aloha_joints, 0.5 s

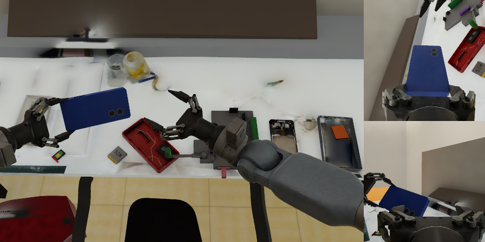R joints 4 61 -67 68 73 27 -11, 662 84 195, 56 83 -3, 83 -56 0, 101. L joints 1 -23 50 -76 -12 -24 15, 646 305 169, 69 -58 -43, -59 -12 -80, 84. Camera 113 15 965, 54 0 -84, 1 -100 0
[0.011, -0.396, 0.874, -1.333, -0.210, -0.426, 0.260, 0.81, 0.072, 1.059, -1.176, 1.194, 1.280, 0.469, -0.186, 0.97]

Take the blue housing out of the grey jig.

[-0.226, -0.793, 0.854, -0.885, -0.372, -0.541, 0.938, 0.42, 0.177, 1.115, -1.244, 0.947, 0.777, 0.635, -0.307, 0.97]
